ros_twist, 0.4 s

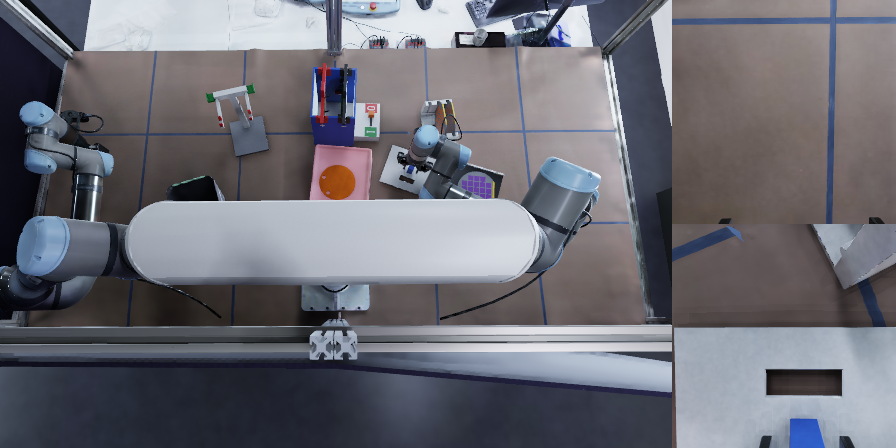R 422 -311 45, 0 0 -100, -36 -93 0, 49. L 407 855 233, -7 3 -100, 0 -100 -3, 88. Camera -141 -15 1607, 21 1 -98, -1 -100 -1

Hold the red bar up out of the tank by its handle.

right_twist: {linear: {x: -0.001, y: -0.001, z: 0.036}, angular: {x: 0.00, y: 0.00, z: 0.00}}
right_gripper: {position: 0.048}
left_twist: {linear: {x: 0.000, y: 0.000, z: 0.000}, angular: {x: 0.00, y: 0.00, z: 0.00}}
left_gripper: {position: 0.088}
